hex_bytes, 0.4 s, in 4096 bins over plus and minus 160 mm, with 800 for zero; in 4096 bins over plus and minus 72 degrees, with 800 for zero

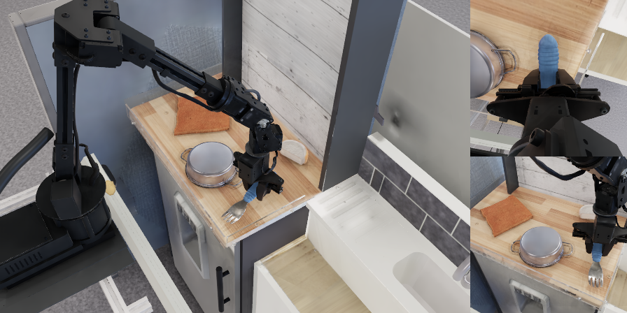R 34 659 538, -1 100 0, 76 0 -65, 22. Camera 700, 0 73 68, 100 1 0

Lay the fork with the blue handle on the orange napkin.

7FD80480A8037FD800FFF
